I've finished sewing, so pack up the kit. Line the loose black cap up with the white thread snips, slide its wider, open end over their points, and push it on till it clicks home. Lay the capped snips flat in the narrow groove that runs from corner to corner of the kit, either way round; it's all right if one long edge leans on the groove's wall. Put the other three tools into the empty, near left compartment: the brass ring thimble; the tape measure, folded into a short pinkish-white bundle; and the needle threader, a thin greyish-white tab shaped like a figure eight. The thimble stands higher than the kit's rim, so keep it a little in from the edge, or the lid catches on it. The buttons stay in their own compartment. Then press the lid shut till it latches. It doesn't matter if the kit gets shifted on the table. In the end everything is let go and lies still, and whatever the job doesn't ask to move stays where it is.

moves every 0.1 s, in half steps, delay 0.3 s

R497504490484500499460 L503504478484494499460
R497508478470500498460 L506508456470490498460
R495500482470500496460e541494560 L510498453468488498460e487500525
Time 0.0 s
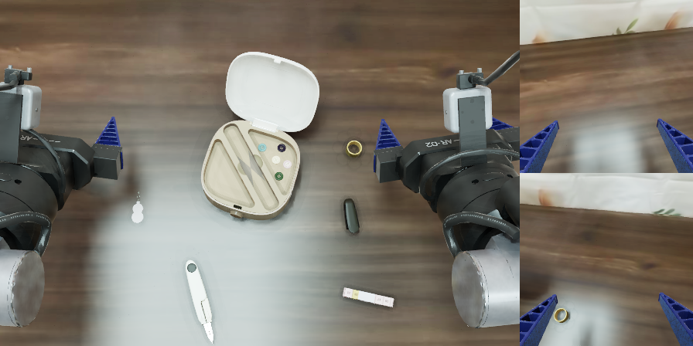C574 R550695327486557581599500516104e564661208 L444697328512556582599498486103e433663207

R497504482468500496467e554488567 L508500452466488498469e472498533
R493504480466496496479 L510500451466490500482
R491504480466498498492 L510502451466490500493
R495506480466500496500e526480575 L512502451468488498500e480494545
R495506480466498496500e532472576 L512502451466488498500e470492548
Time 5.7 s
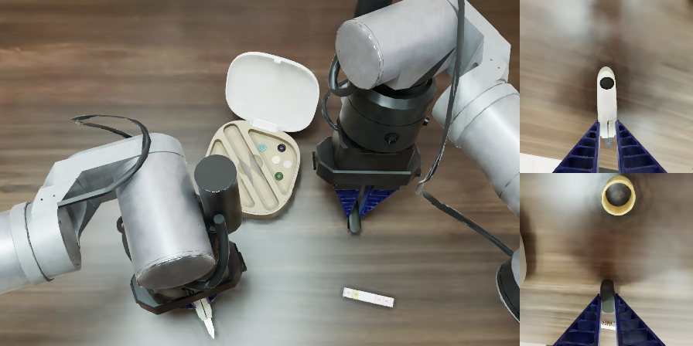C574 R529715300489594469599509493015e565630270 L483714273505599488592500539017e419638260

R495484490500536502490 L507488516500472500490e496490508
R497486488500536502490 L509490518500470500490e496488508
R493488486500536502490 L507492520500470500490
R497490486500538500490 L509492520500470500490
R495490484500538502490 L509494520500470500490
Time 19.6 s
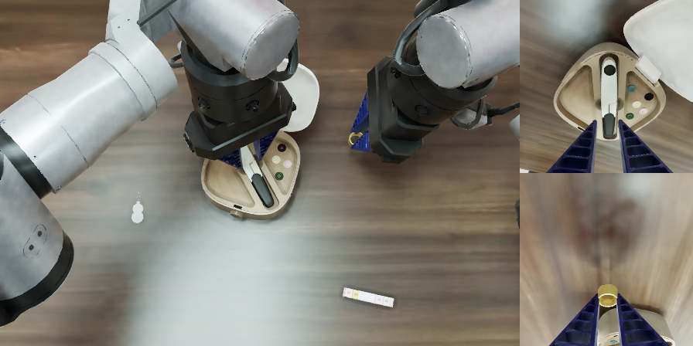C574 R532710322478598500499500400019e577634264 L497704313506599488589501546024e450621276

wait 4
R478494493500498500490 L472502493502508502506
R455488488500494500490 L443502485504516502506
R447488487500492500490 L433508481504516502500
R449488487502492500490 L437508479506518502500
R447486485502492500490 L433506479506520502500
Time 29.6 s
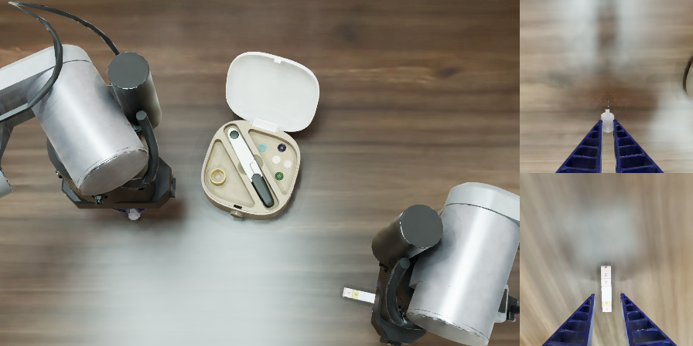C574 R538714272499600500478500403028e599637242 L461714301500600501600500500013e412628265

hold
L524486505500488500490
L551472511500476500490
L549472514502480500490
L547472512500478500490
L555470513500472500490
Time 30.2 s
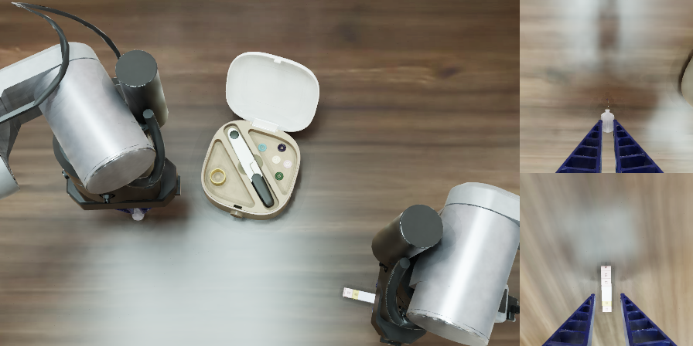C574 R538714272499600500478500403028e599637242 L466711301499600500600501510013e415628266

L549472514502480498490
L549482512502480500490
L559486513500472500490
L555488513500480500490
L547506516502484500490
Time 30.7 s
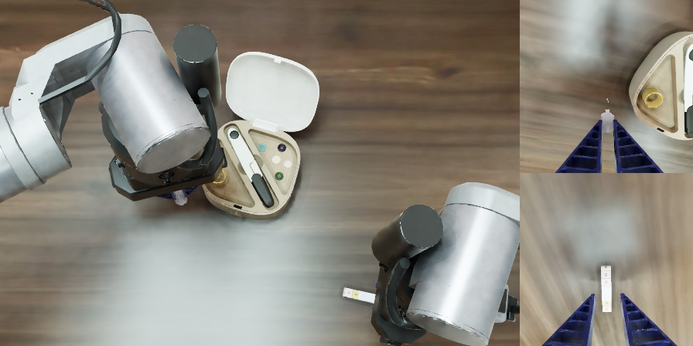C574 R538714272499600500478500403028e599637242 L478705304499600501595501530013e425628270

L557520515502482500490
L544518508500486500490
R500514502 L516514505500494502490
R502528502e500502498 L500514504
R502528498 L500514500
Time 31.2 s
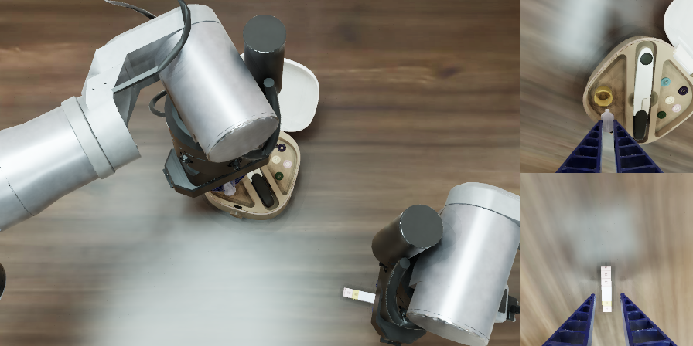C574 R538714272499600500478500403028e599637242 L492707306500600501589500545013e436629273

R502520498 L500512500
R500512500 L498510500e498494502
R498508496 L500506500e496492504
R498504498500502500473 L496502504500500500514
R498502498500502500473 L498500502500498500506
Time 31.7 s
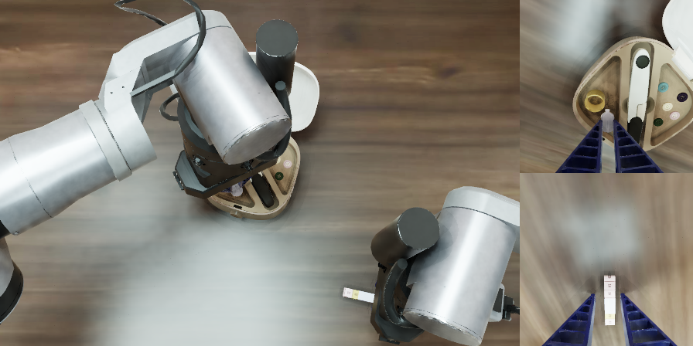C574 R538719273500600501478501403028e599637242 L493710307499600501589500546013e439629273

R498502496500500500486
R498500496498500500492
R498500496498500502492
R498500500500500500492
hold
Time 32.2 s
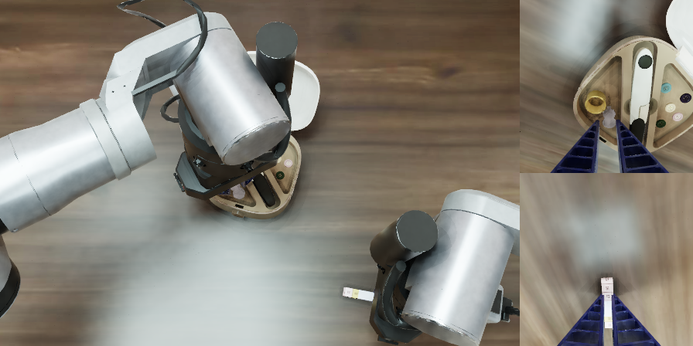C574 R538720273500600501477501403009e598638241 L493710307499600501588501547019e439629273

R500488500 L500488500
R500476500 L500478500
R500458504 L502464500
R500446504 L502456500
R498464506 L502470502
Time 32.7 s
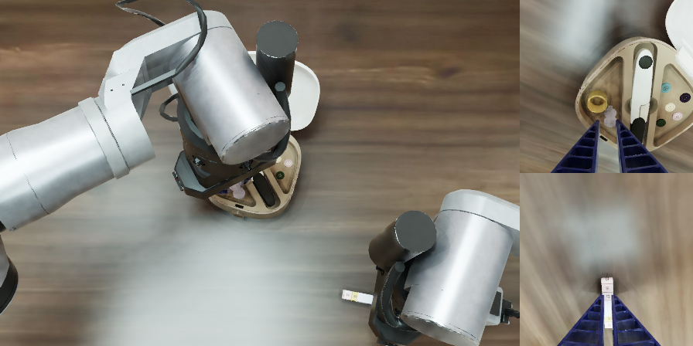C574 R538718272500600500477500403009e599637242 L492708307498600501588501547019e439628273

R498488506 L502490502
hold
hold
R483492517500512500492 L475494513504508500481
R466486532500522500492 L449488529508516498481
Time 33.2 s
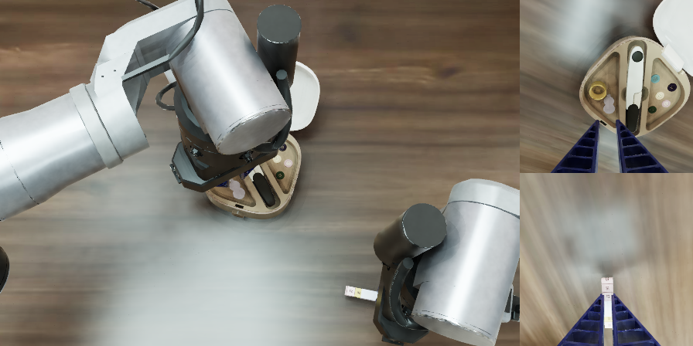C574 R538711273500600501477500403009e599635244 L492703307499600501589501547019e436625274

R467490526500516502492 L461492524506510498494
R469490526500518500492 L471494518508518500500
R462488532500524500492e464502538 L467492520514532499500
R450484543502526502492e458496546 L455492526516534499500
R454486540500526500492 L459492526516534497500
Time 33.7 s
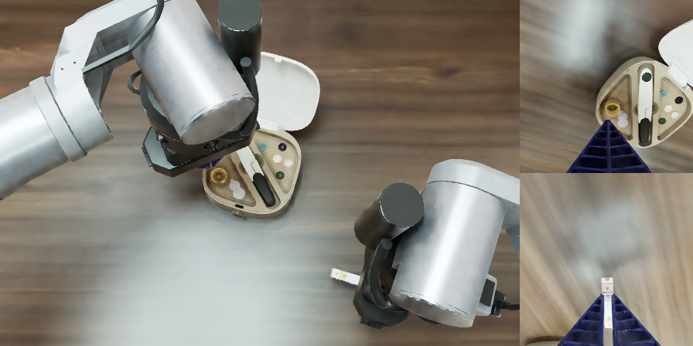C574 R532709277500600500463500407009e593637248 L485701312500600507593497536000e429624274

R452486537500526500492 L463490530518534499500
R452486539500528500492 L466490532518534499500
R452486541500528500492e452486542 L474490537516534499500
R452486542500528500492e454478544 L474490541516532499500
R454492542500526498492 L484488545516532497500
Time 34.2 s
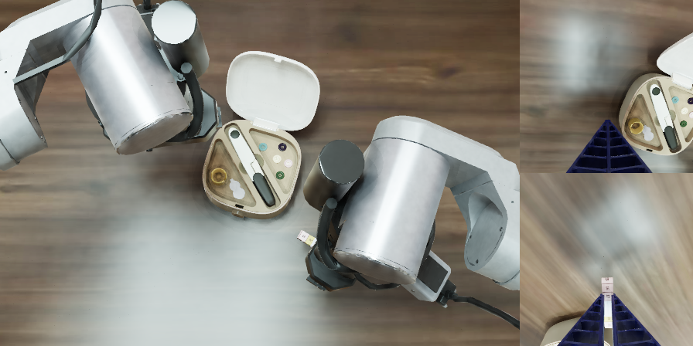C574 R520705287500600500441500419009e582638257 L474698320506597522600493503000e418621272

R452496539500526500492 L486488549516532499500
R452498541500528500492 L495488550518532499500
R452498542500528500492e446480531 L499488550518532497500
R456498538500526498492e449474531 L502490548516532499500
R464500534502522498492 L502492542512526499500
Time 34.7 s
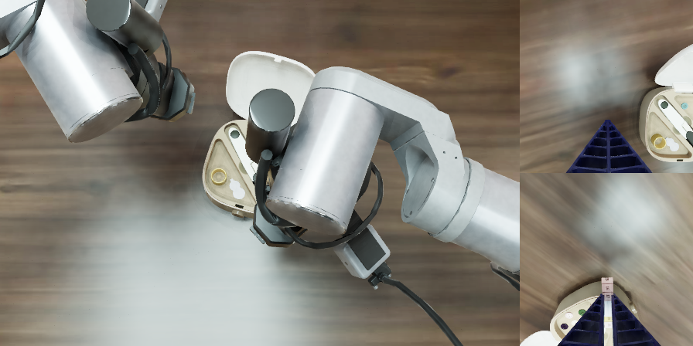C574 R508704297500600500422500437009e569635266 L471694333516593533595494471000e412618270

R469500524500516500492 L506492532510518497500
R477504519500510500492 L505494524508514498500
R479506519 L505496518506512500500
R481506515e483478515 L503496516504510500500
R487504513500502500492e489476517 L505496514504508498500
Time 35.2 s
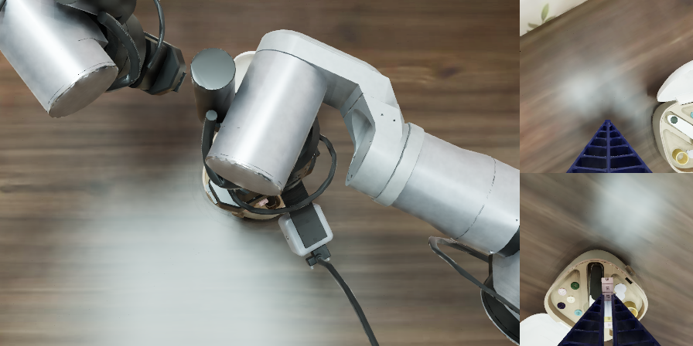C574 R498704305500600500412500452009e558631271 L472692342526588539586498449000e411617270

R493504512 L503498512504506500500e504510498
R493506510500504500492 L503498510504506500500e504510498
R486504507 L504500508502506498500
R488504509 L502500508502506498500
R490502507 L502500508
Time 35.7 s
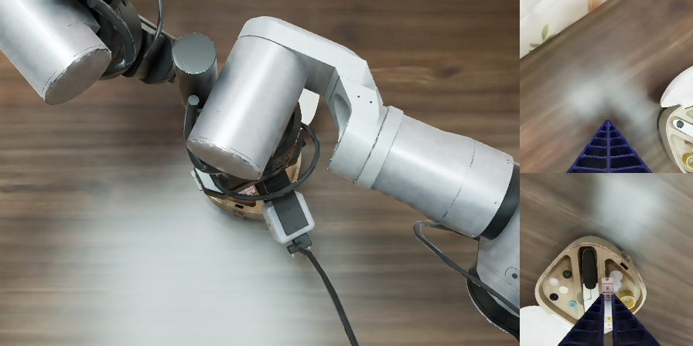C574 R495705307500600499411500454009e554629273 L473691345528587540582500443000e412617270

R496502504e496488506 L502500504
Re498488506
R502500504
hold
hold
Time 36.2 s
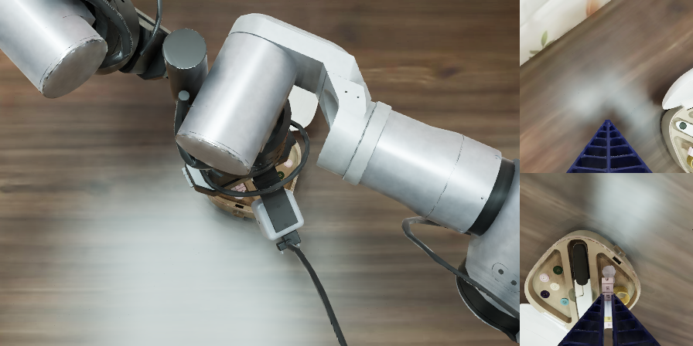C574 R494706308500600499411500454009e552628273 L473691347530587540581500441000e412618270

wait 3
R502508500
R502516498
R504518496
R502516496
R500510496
R500508496
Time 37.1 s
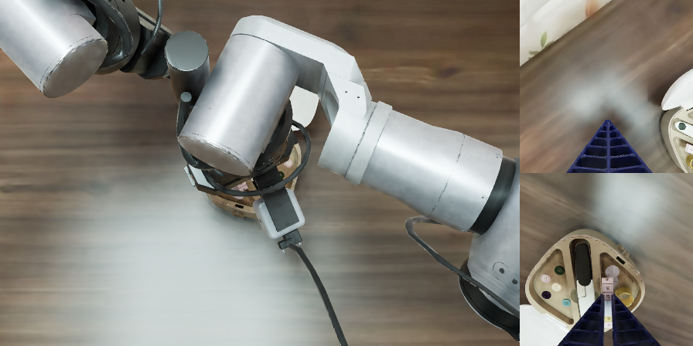C574 R494708309500600500411500455009e552628273 L473691347530586540580500441000e412618270

R498504498500500498514
R498504498500500498509
R500500498500498500506
hold
hold
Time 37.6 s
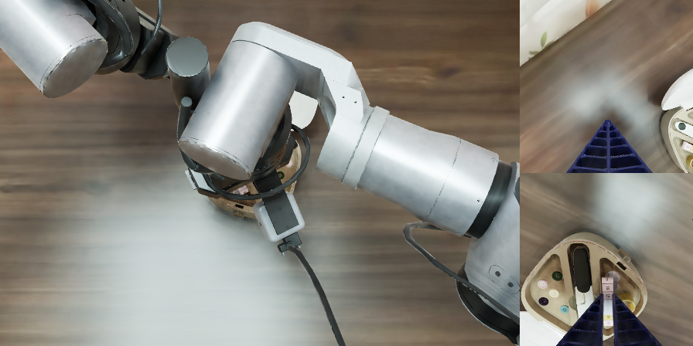C574 R494709308501600500411500455019e552629273 L473691347530586540580500441000e412618270

hold
R500492498
R500480500
R500464502
R500452502e511472515
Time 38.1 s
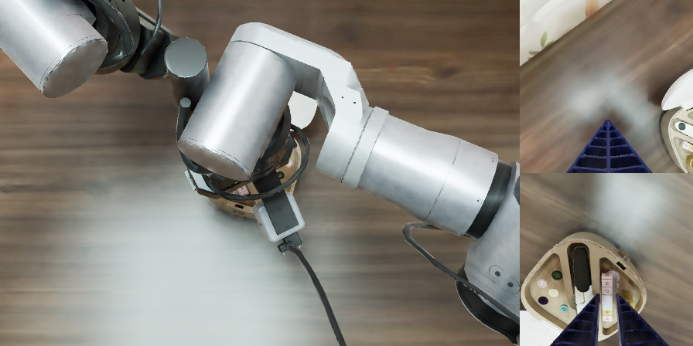C574 R494709308501600500411500454018e552628273 L473691347530586540580500441000e412618270

R498468502e507476512
R500490504
hold
hold
hold
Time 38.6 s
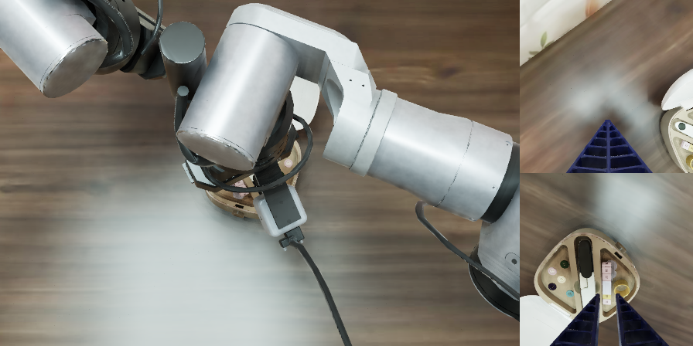C574 R494702308500600500411500454018e554625275 L473691347530586540580500441000e412618270

R530494504500496500540 L523500511
R559492509500492500540 L545500522
R573494510500492500540 L553500525
R566492507500492500540 L547502524
R568492507500492500540 L549502522
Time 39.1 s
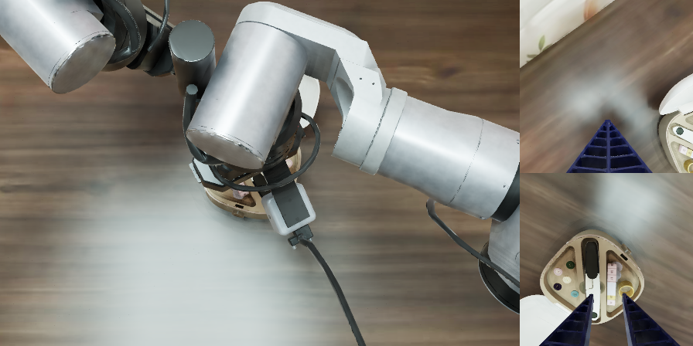C574 R500701310501600500413500451050e558624275 L479691349531586540580499440000e417618272

R566492507500490502525 L551502521
R569492509500490502510 L551502511
R569492509500492500500 L552502501
R567492509500492500500 L554504497
R566492507500490502500 L551504483
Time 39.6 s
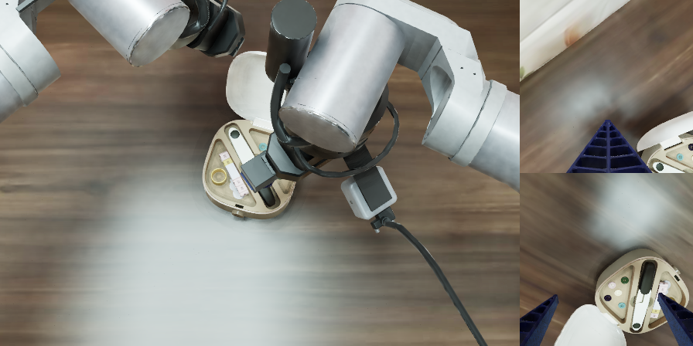C574 R518699312500600500417500444103e574622273 L493691354531586540580499441000e431618277

R571492508502492502500 L547504472
R569494509502492500500 L546506466
R566492507500490500500e539498476 L524494463e494514494
R569492509500492500500e537498476 L498482462e468512492
R571494508500494500500 L486478463
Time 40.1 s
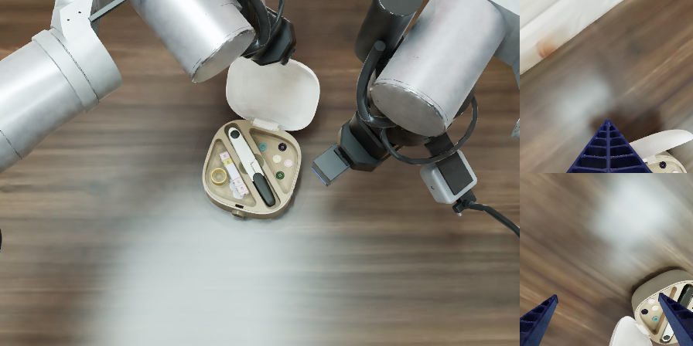C574 R536697314500600501422501437103e587619268 L506692349530586540581499441000e437619277

R540496504 L485478451
R512500501 L481482439
L478492429
L478500427
L485504449
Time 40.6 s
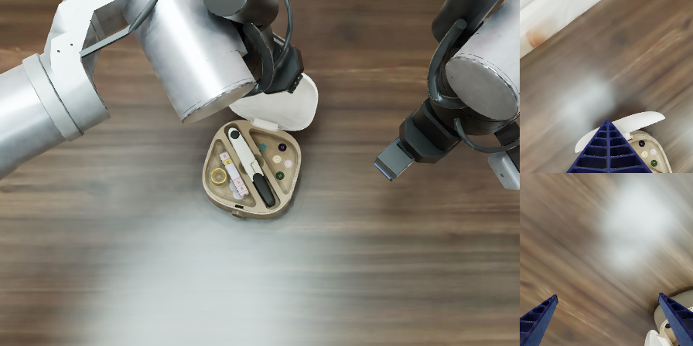C574 R548695316500600501426501433103e594617264 L504686338530586541581499441000e430620275

L485514451498502504500
L481520441496500504500
L483520451
L486524455488502509500e502516492
L483534445481500517500e518516499
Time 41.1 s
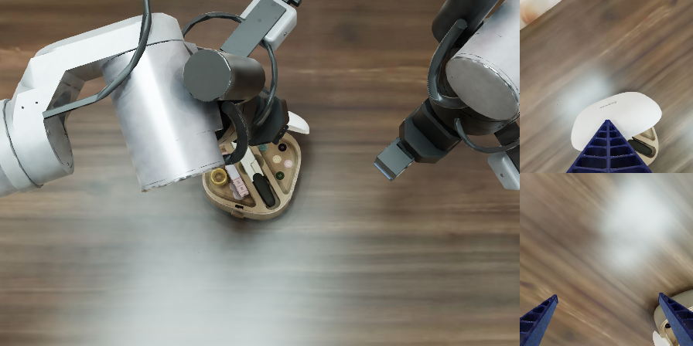C574 R548695316500600501426501433103e594617264 L500687323529587539581500441000e422622272

L492526460487500511500
L490532468487500511500
L488546461481500515500
L490552462479500517500
L493548474483500515500
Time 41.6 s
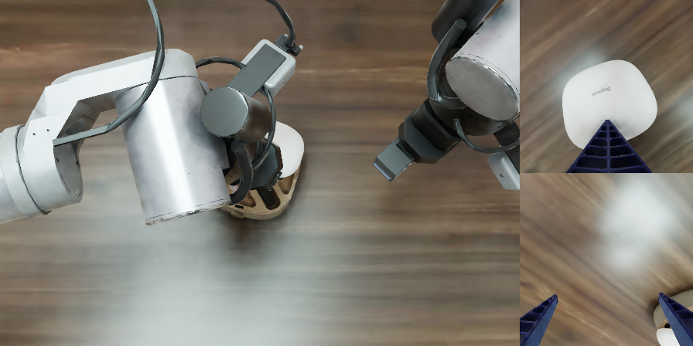C574 R548695316500600501426501433103e594617264 L497694312521593529580500440000e423626271

L493538484490498508500
L491532488
L492524490
L494520492
L494516494
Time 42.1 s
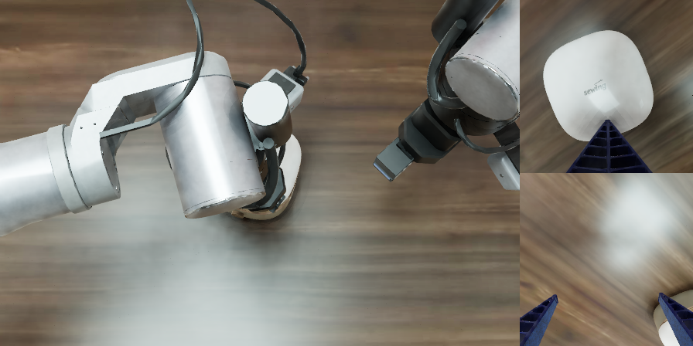C574 R548695316500600501426501433103e594617264 L496704306513598518580500440000e429628272

L494514496
L494510496
L494508498
L490478499
L484448497
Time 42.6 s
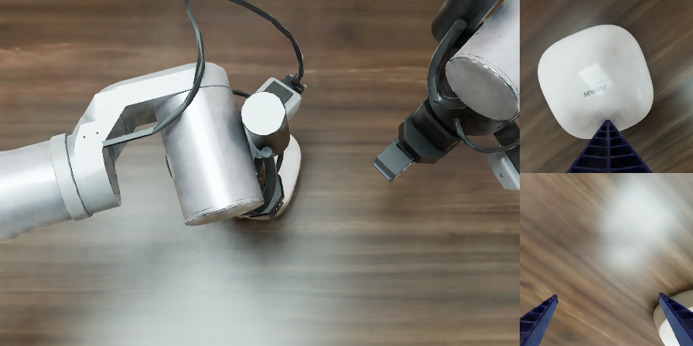C574 R548695316500600501426501433103e594617264 L496706305513598517580500441000e428628271

L488442503
L478446503502502500540
L462444500500500500540
L464450502502500500540e464482496
L464454502502500500540
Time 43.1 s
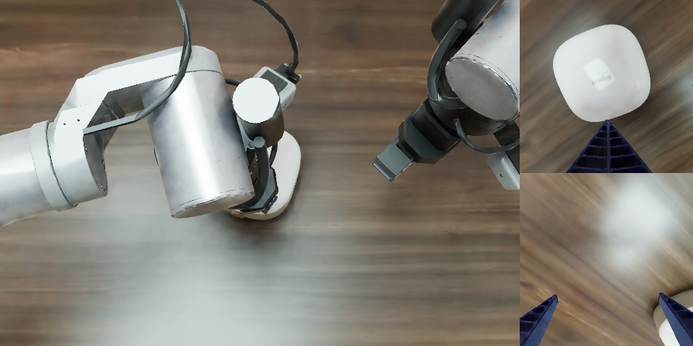C574 R548695316500600501426501433103e594617264 L492696305512598517580500440010e425625272

L458456498500500500540
L458458502500500500540
L478476499500500500529
L482480501502500500515
L480478499e478468501
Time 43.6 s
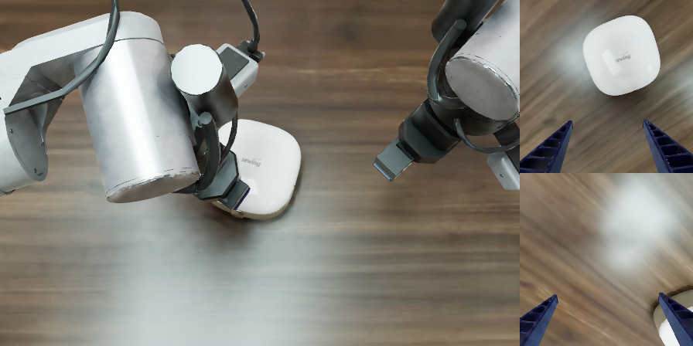C574 R548695316500600501426501433103e594617264 L482684305513598517580500440089e416619272

L478478501e478464501
L482482501
L486488499
L488488501
L488490501
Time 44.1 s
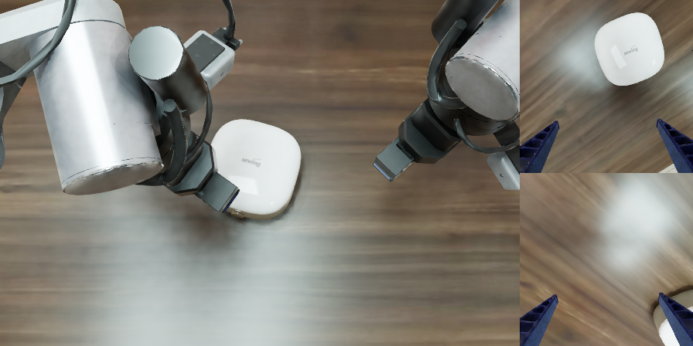C574 R548695316500600501426501433103e594617264 L478679305513598517580500440103e411613271

L488490501
L488490499e488476501
L490490499e490474501
L492496500
L496500500
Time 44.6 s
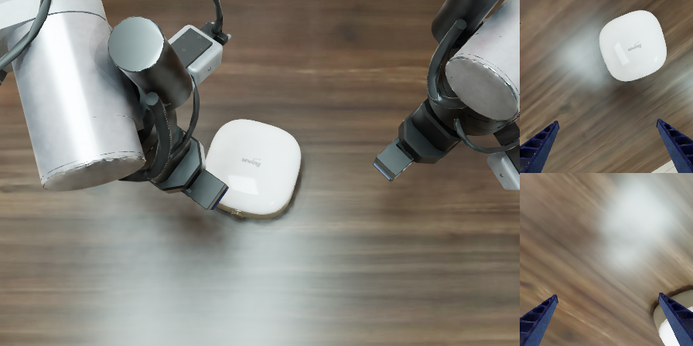C574 R548695316500600501426501433103e594617264 L476676305513598517580500440103e409611271

hold
hold
hold
hold
hold
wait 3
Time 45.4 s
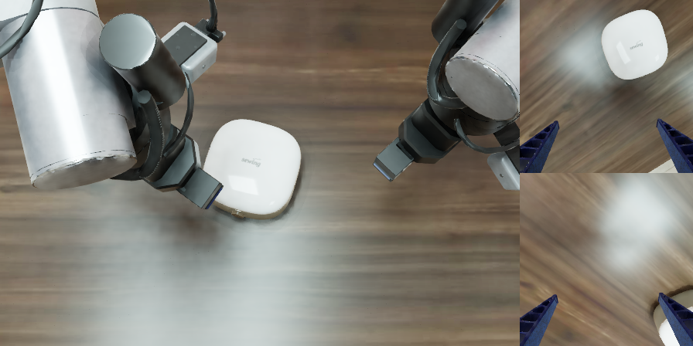C574 R548695316500600501426501433103e594617264 L475676305513598518580500440103e408609271

hold
hold
hold
hold
hold
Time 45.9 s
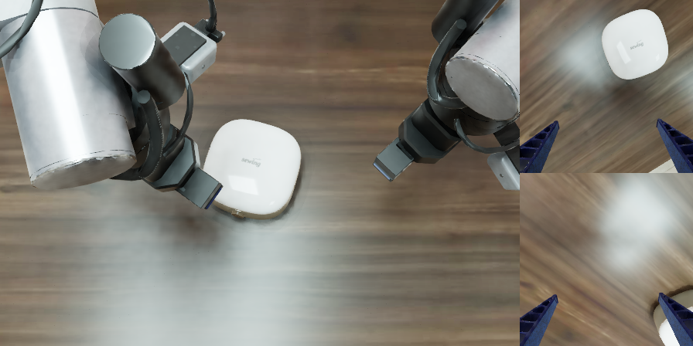C574 R548695316500600501426501433103e594617264 L475676305513598518580500440103e408609271

hold
hold
hold
hold
hold
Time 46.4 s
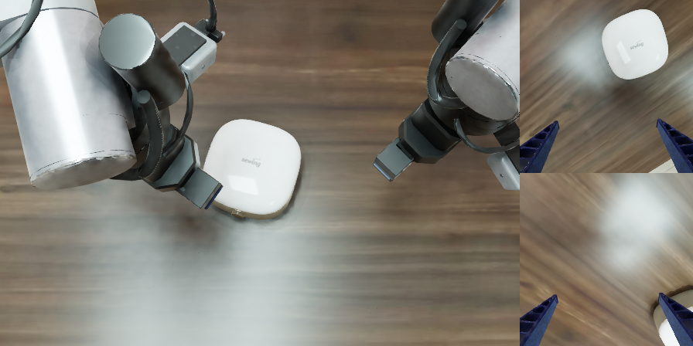C574 R548695316500600501426501433103e594617264 L475676305513598518580500440103e408609271

done
